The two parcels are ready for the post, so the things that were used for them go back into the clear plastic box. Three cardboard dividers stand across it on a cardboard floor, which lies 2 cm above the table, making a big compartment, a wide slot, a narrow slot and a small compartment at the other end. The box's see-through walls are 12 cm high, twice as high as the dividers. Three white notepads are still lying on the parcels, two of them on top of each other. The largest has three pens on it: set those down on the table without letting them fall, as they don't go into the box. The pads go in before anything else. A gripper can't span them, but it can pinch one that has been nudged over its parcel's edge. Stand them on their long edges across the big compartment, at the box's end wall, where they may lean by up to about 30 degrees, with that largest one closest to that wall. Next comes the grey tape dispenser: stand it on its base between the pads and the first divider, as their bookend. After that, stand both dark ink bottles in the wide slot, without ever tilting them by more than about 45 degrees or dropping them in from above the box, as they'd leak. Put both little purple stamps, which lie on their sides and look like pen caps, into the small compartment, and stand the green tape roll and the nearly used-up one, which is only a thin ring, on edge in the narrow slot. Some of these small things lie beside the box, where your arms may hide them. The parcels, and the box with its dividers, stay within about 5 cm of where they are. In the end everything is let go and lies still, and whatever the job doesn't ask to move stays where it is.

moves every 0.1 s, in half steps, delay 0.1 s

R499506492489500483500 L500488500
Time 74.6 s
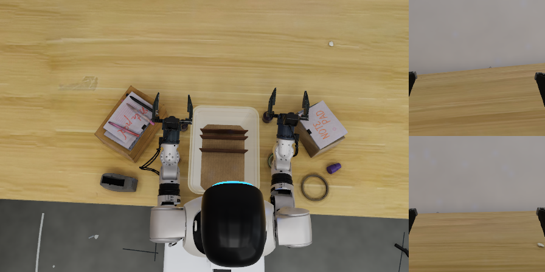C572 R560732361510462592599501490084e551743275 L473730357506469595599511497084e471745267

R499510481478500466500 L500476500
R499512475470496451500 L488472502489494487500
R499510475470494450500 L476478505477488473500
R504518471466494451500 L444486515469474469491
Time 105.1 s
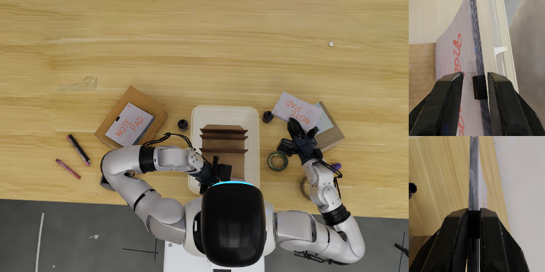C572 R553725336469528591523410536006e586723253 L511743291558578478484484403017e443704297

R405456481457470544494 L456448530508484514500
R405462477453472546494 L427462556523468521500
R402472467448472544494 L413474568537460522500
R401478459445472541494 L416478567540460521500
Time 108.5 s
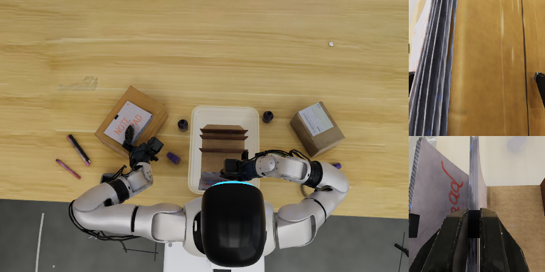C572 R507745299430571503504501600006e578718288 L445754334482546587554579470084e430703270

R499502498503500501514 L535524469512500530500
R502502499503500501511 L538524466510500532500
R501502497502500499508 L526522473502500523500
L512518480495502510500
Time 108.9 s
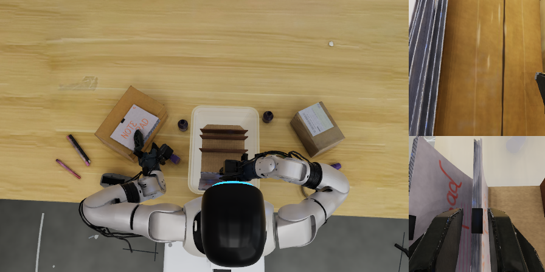C572 R507745299429571504504499600017e579719288 L450755331474531591540590480084e432712272

R499500487491492499500e504486505 L499502487499502515491
R500496477483484500500e507478508 L497484493508502527491
R498494468477478502500 L501474497517500538473
R500494466475478501500 L503468503523500543477
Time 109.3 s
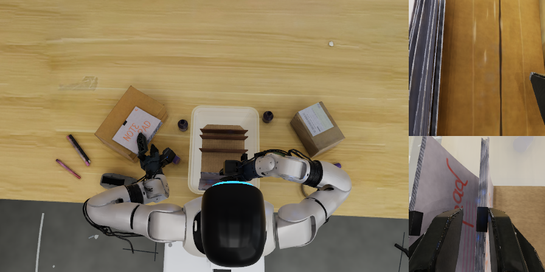C572 R507745297430571496498504600017e579716289 L451754330471525592528594483071e433716273

R507470484483488500500 L502466506526500544466
R512446504489498500500 L500464504524500546477e519540488
R547446538489512494500 L501478502516502530488e514532482
R576460569489520487500 L500484504508500516500
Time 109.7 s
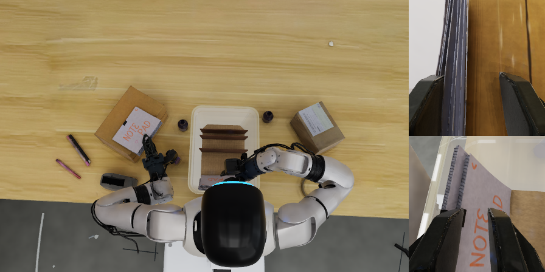C572 R509739295431571485491513599017e580711290 L451749330468505594505600496033e436722273

R596474594493528483500 L498486507504500505500
R595476602501528485500 L501496504
R600484603504528483509
R601488605505530481509 Le503510486
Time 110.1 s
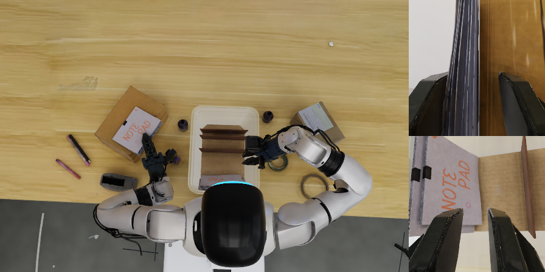C572 R525735310437577492508517598018e585702287 L451747331467501594500600499033e437724271

R598498610507532478511 Le504512483
R594504616508532476507 L503496501
R582524623509532473511 L501494504
R571538627509532473508
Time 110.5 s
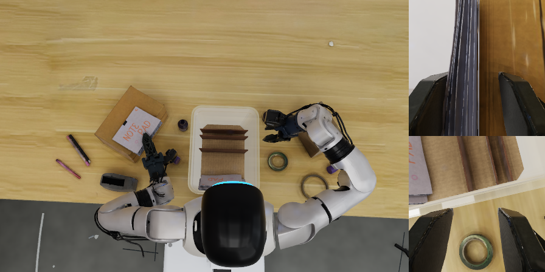C572 R540734329447584505526511596033e584698289 L451747331467501595500600499033e438725270

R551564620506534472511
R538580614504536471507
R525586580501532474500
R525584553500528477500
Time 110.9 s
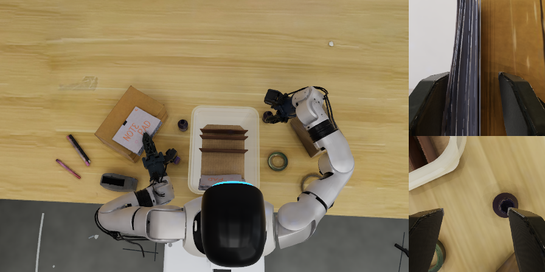C572 R545747348461591513543505590045e575701298 L451747331468501595500600499033e438725269

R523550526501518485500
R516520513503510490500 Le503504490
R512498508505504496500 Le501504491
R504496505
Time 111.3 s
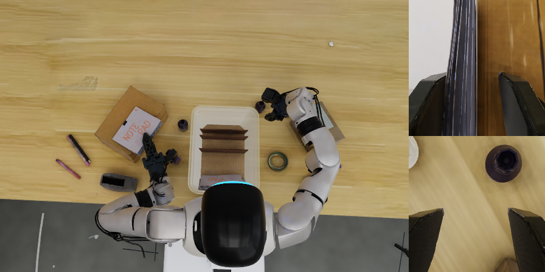C572 R547756352470594516552502586045e569705302 L451747330467501595501600499033e438726269

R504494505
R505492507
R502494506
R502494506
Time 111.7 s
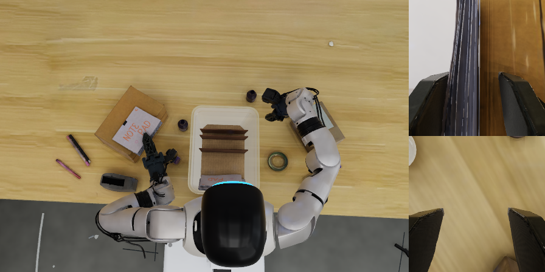C572 R548756352470594516552502585045e569705302 L451747331467501595500600499033e438726268

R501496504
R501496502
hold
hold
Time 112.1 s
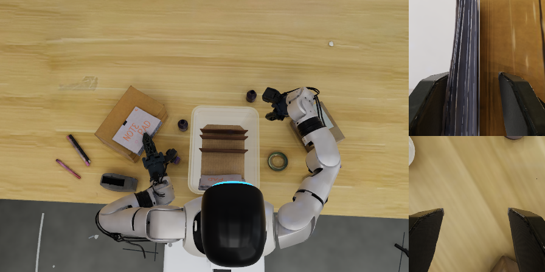C572 R548755352470594517552501585045e569705302 L451747331468501595500600499033e438726268

hold
hold
R488474535508520505500 L499502498500500500467
R478448566519540510500 L499502498500500500467
R476446582523556515500 L500500500500500500482
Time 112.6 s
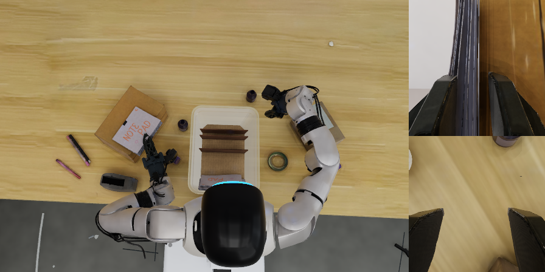C572 R546752356471593523557497582045e567704303 L451747331467501595500600499014e438726268

R478458577521560515500 L500502500500500500491
R469490564519560521500 L500504500500500500490
R460514552514560525500 L500502500500500500490
R458548529509548524500 L500490500
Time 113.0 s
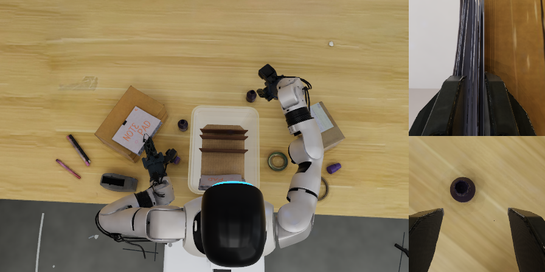C572 R541746370475585546582493557045e558703306 L451747331467500595500600500010e438726268

R462568513506540521500 L500478500
R478550504505522513500 L513454510490514487490
R481512505505508507500 L524436523483528472490
R490494506 L553432537478540459490
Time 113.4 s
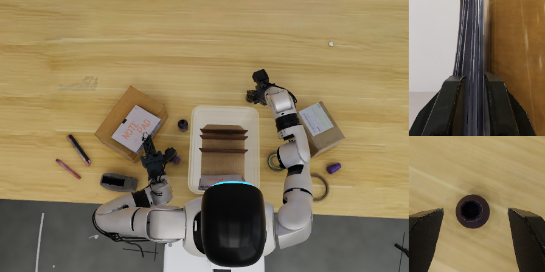C572 R537756372478581554593500538045e554711306 L451742332472505596503600495010e436721269

R487498501 L581442544474544450490
R489500498 L604446541474546450490
R487500499 L610446535471546453490
R491500499 L619448520470546456490
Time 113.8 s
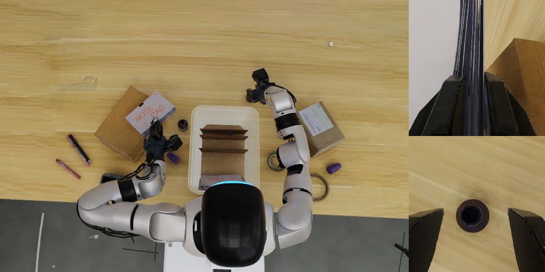C572 R536755373478581555593500537045e554710306 L464732339500524597525594476010e431706274

R496502500 L619446509467546459490
L622448489465546464490
L617448476462546468490
L607456454458544474490
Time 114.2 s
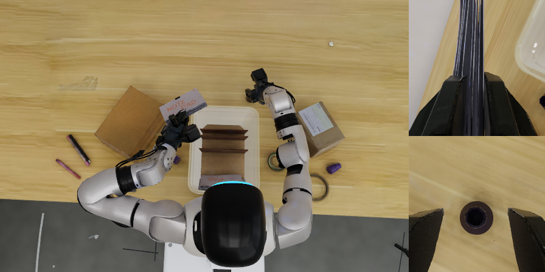C572 R535755373477581555593500538045e553710306 L486723340536539585535579449010e432701281

L594458444456542476490
L582466430452542480490
L572470421450540483490
L555480414446538489490
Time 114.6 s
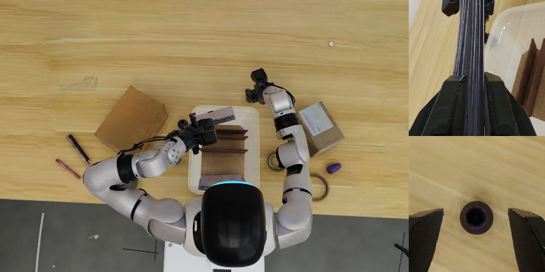C572 R535755373477581555593500538045e553710306 L504716328562553558525557422010e436698289

L543490412443536492490
L524512418441530497490
L517526423438528500490
L505558440440520510490
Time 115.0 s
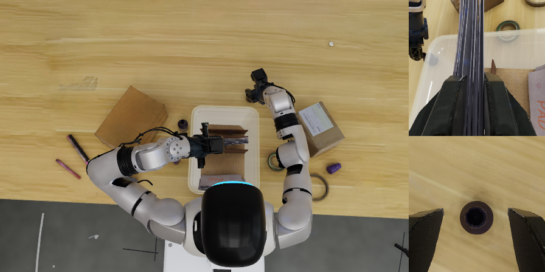C572 R535755373477581555593500538045e553710306 L510717313573565523507526404010e439696293

L499584453440516517490
L496590478457508517490
L496582495473502515490
L498548505490500508490
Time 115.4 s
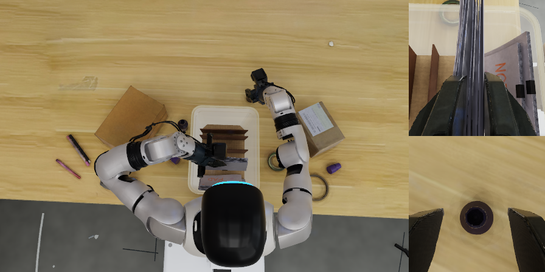C572 R535755373477581555593500538045e553710306 L510731304567574493496493400010e441701295

L501516508
L503498507
L503494507
L505494507
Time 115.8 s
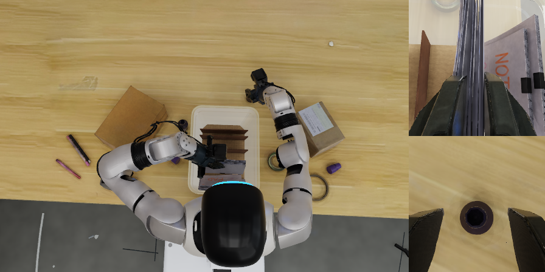C572 R535755373477581555593500538045e553710306 L510736304565576490496490401010e442704296

L504494505
L504494505
L501496504
L501496504
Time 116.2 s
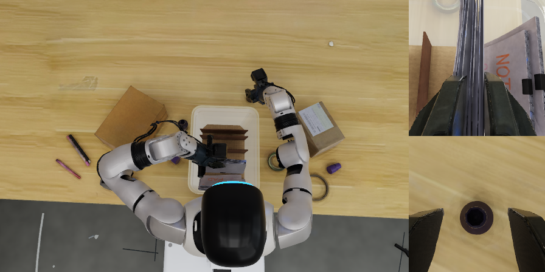C572 R535755373477581555593500538045e553710306 L510736305565575490496490401010e442704296

hold
hold
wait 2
L501516491508500499490
L504532483514502499490
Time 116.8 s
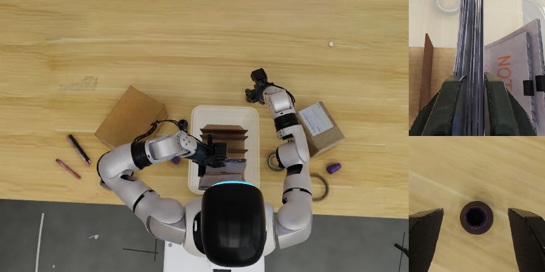C572 R535755373477581555593500538045e553710306 L510736305566575491497491400010e442704296

L504546477523502500490
L502550478530502499490
L500544478523502500490
L501534485514502499490
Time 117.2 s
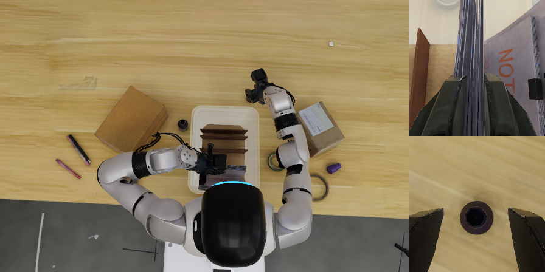C572 R535755373477581555593500538045e553710306 L511743302566575500497503400010e440709293

L501520491506502500490
L500512494
L500506494501502502514
L500504494500502500509
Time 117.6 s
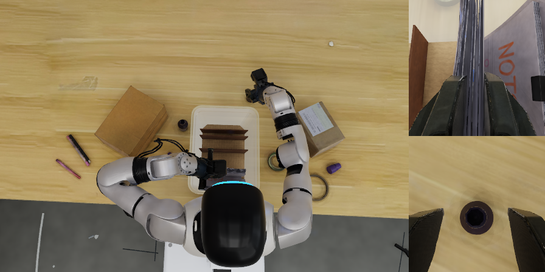C572 R535755373477581555593500538045e553710306 L511746301566575504496508400011e440711291

L500504494498502501507
L500504494
L500504494
L499504496
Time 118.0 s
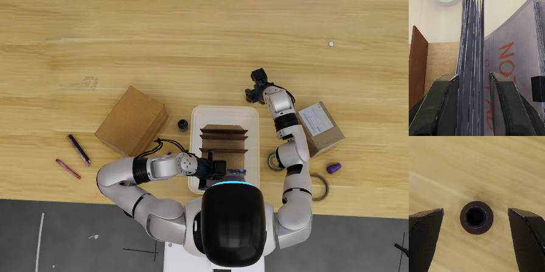C572 R535755373477581555593500538045e553710306 L511746301566575504496509400019e440711291

L498500488494504502500
L497498482490508502500
L496496478488510502500
L498494479487510501500
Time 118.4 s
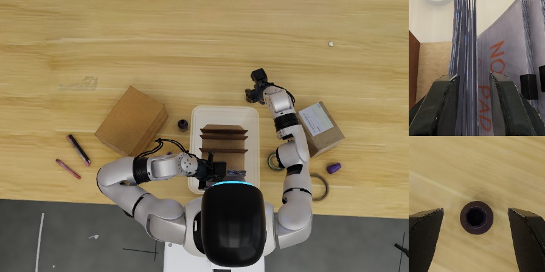C572 R535755373477581555593500538045e553710306 L511746299566575499493505400019e439710291

L492464484490508497500
L483436489492508497500e482442492
L437432499497504508500e457416450
L396446497494504517500
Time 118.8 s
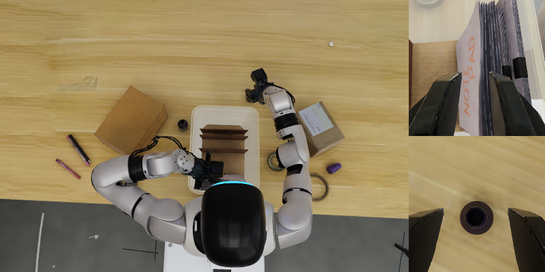C572 R535755373477581555593500538045e553710306 L507740297564576492488500401019e437704288

L368466502496500527505
L364474508500504532505
L361484513503504535514
L358492514506502536512
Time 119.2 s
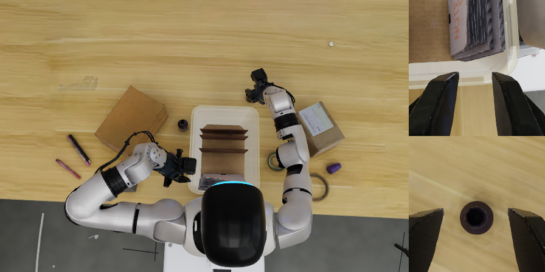C572 R535755373477581555593500538045e553710306 L483735296549586489490493401026e431688270

L353504514506502536518
L352512510503502535513
L352528506504502533519
L349538503503502531513
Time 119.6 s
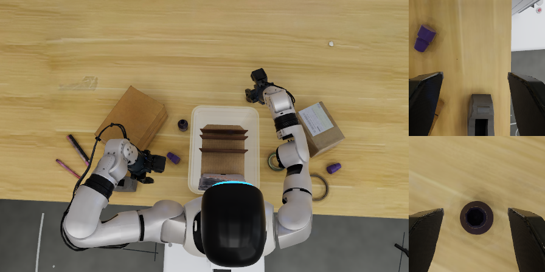C572 R535755373477581555593500538045e553710306 L458736298529595491491494401049e434678260

L356558498506504526522
L360570498509504522516
L395582494511504513510
L425584495512506504500
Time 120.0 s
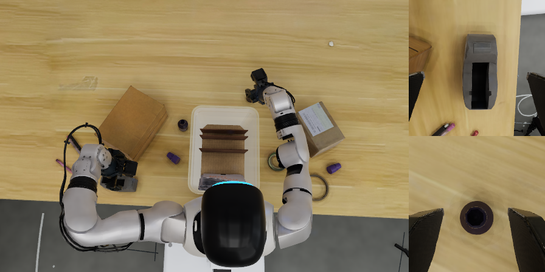C572 R535755373477581555593500538045e553710306 L435747298515599494490496401073e433680261

L457554495507504502500
L475522497
L485500499
L491498499
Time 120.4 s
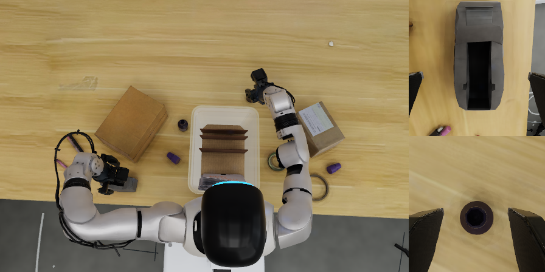C572 R535755373477581555593500538045e553710306 L429756298515599498486500401075e431684263

L492498501
L494498500
L494498500
L496498500
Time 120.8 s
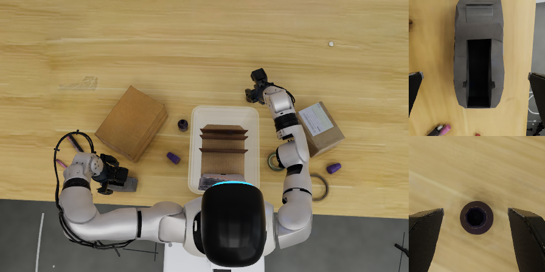C572 R535755373477581555593500538045e553710306 L428756298514599498487500401075e431684263

hold
hold
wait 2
L497524499500502500500
L496548495500506500500
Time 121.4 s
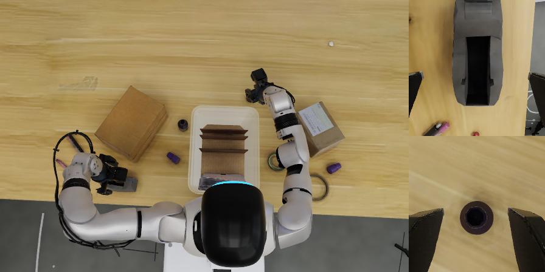C572 R535755373477581555593500538045e553710306 L428756298514599498487500401075e431684264

L496558495
L496554495
L497534497
L495516498
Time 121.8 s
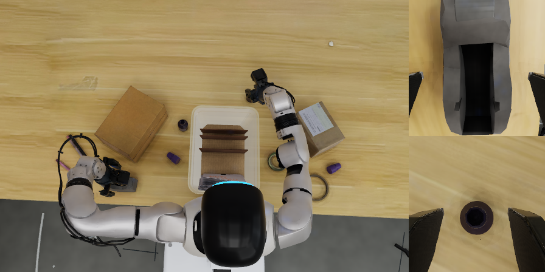C572 R535755373477581555593500538045e553710306 L428765297515599498485500401075e430689266

L497504499500500500460
L501504497499500498460
L504504499499500498474
L504504499499500498485
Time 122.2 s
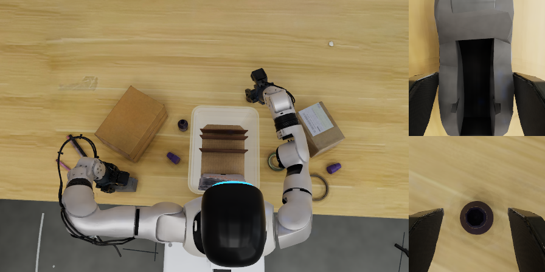C572 R535755373477581555593500538045e553710306 L427765297514599498485500401050e430690266

L503504497499500498485
L503504497499500498485
L515466501491496504490
L527428504482492509490
L567402517475488503490
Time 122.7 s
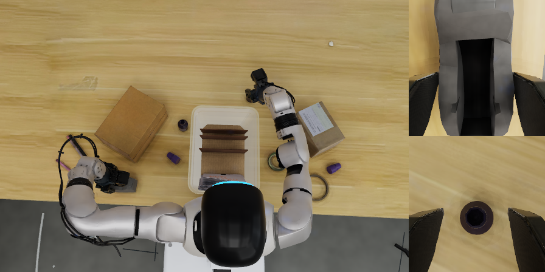C572 R535755373477581555593500538045e553710306 L428763297512599494486496401050e430689266

L593402530478486498490
L615408526480486488490
L621412524487488484490
L622414521495488481490
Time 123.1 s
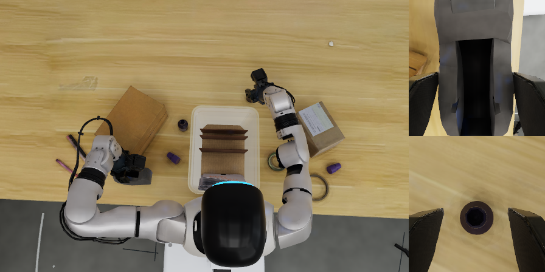C572 R535755373477581555593500538045e553710306 L444747301515597482492483402050e431686267

L624416521503490480490
L624418516507490480490
L625420514511492479490
L625424512516494481490
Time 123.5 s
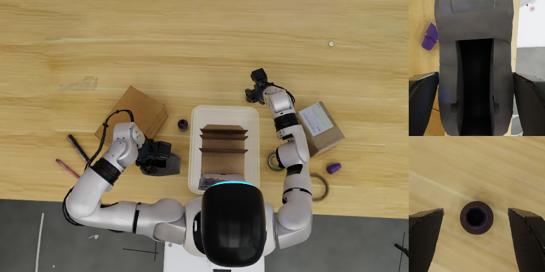C572 R535755373477581555593500538045e553710306 L466734305528595485495486401050e432689275

L625430512517494483490
L627448513518496491490
L628462515518498495490e592480621
L615508515513498510490e609460599
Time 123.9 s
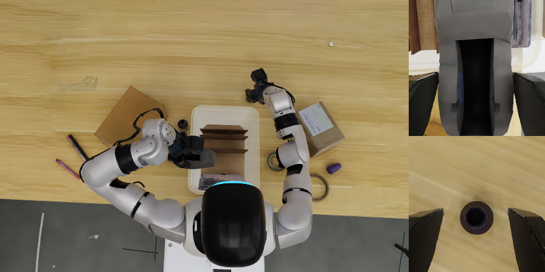C572 R535755373477581555593500538045e553710306 L490723307537592494492496400050e440689292

L601548517507498523490
L569596507496494534490
L543620507496490534490
L515610511502486527490
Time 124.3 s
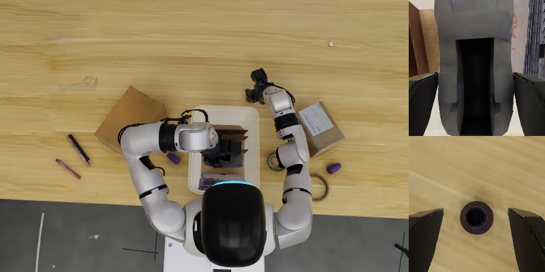C572 R535755373477581555593500538045e553710306 L508733309525597497490499400050e460687307

L505590509503490520490
L502546510505494509490e514504503
L507514506e504486500
L507496506
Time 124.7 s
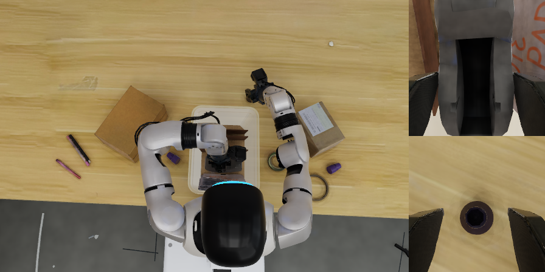C572 R535755373477581555593500538045e553710306 L509749310512599498496498400050e467694310

L509492501
L508490503
L508490503
L508492503
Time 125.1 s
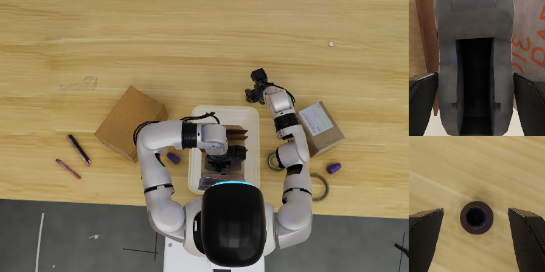C572 R535755373477581555593500538045e553710306 L509749310512599498497498400050e467693310

L507492502
L504494500
hold
hold
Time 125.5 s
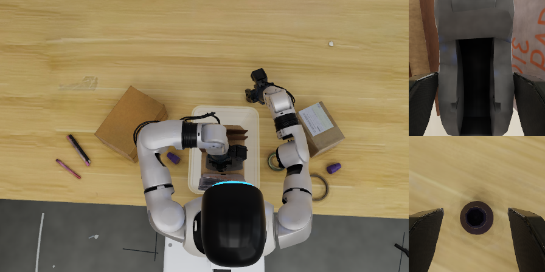C572 R535755373477581555593500538045e553710306 L509748310514599499497499400050e467692310

hold
R499520498 L500520500
R499540498 L500538500
R501542497 L498554501
